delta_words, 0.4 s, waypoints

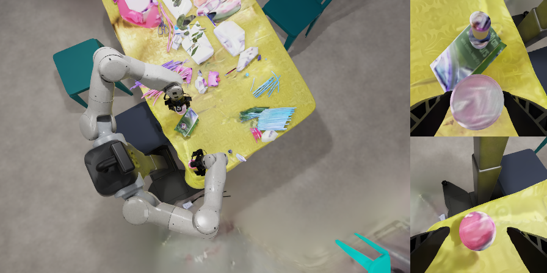R -50 1353 -14, -49 87 -8, -17 0 99, 81. L -131 1312 307, 3 96 -26, -99 -1 -17, 64. Camera 1429, 1 99 11, 100 -1 0

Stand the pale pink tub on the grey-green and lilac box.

R right 0 open 1 L right 43 up 13 near 25 tipaway 0 close 11
